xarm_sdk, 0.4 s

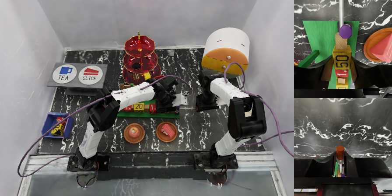R 265 -260 49, 0 -16 -99, -100 3 -1, 20. L 271 -70 49, 7 -38 -92, -100 3 -9, 42. Camera -189 3 940, 51 1 -86, -1 -100 -2
right.set_servo_cartesian([265.0, -259.6, 48.9, -179.5, -9.2, -92.0])
right.set_gripper_position(179)
left.set_servo_cartesian([271.3, -70.2, 49.2, -174.4, -21.8, -93.7])
left.set_gripper_position(378)

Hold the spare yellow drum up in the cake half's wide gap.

right.set_servo_cartesian([263.9, -246.2, 48.4, -179.1, -10.1, -92.1])
right.set_gripper_position(59)
left.set_servo_cartesian([271.5, -71.1, 47.8, -174.4, -22.0, -94.1])
left.set_gripper_position(281)
